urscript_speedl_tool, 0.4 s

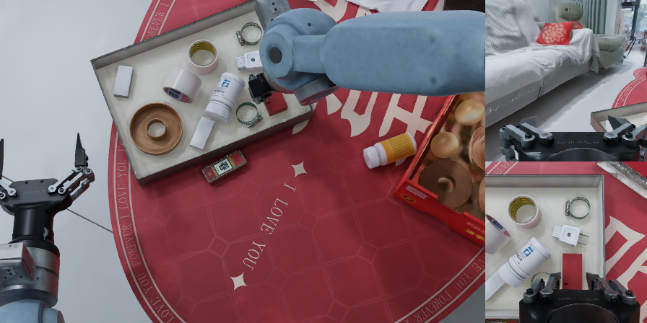R 47 1077 412, -8 98 19, 93 0 38, 39. L -281 974 308, -8 29 95, 100 1 8, 104. Camera 1101, 0 96 27, 100 0 0

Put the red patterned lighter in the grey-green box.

speedl(in_tool([0.001, -0.004, -0.028, 0.00, 0.00, -0.01]), a=5) # right
rq_move(152) # right
speedl(in_tool([0.000, 0.000, 0.000, 0.00, 0.00, 0.00]), a=5) # left
rq_move(0) # left
